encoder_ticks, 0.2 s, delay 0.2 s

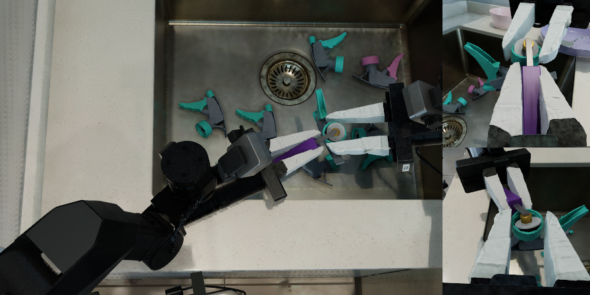R joints -20 114 -77 76 77 -131, 330 -256 306, 15 94 -30, 98 -18 -6, 30. L joints -55 143 -84 -66 -23 14, 320 -221 297, 23 -97 5, -97 -23 5, 16. Camera 149 -25 1063, 24 -10 -97, -19 -98 5
1823,3344,1167,2907,2927,556,30,1423,3674,1087,1293,1787,2211,16

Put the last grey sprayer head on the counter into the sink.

1822,3347,1162,2916,2926,550,15,1422,3631,1109,1373,1802,2228,0
